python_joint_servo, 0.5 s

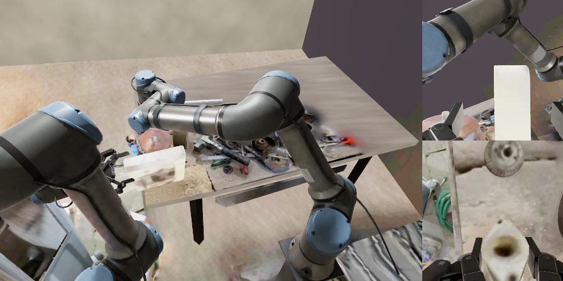R joints -44 -130 -70 -70 95 44, 598 127 101, -5 5 -100, 1 -100 -5, 45. L joints -47 -104 -121 -151 45 213, 342 205 260, -2 -98 19, -93 -5 -37, 87. Camera -256 90 953, 67 -17 -72, -25 -97 0
right.servo_j([-0.777, -2.265, -1.214, -1.229, 1.651, 0.776])
right.gripper.move(0.045)
left.servo_j([-0.825, -1.811, -2.114, -2.644, 0.793, 3.713])
left.gripper.move(0.087)

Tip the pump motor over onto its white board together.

right.servo_j([-0.783, -2.278, -1.190, -1.237, 1.650, 0.771])
right.gripper.move(0.005)
left.servo_j([-0.834, -1.825, -2.096, -2.651, 0.783, 3.717])
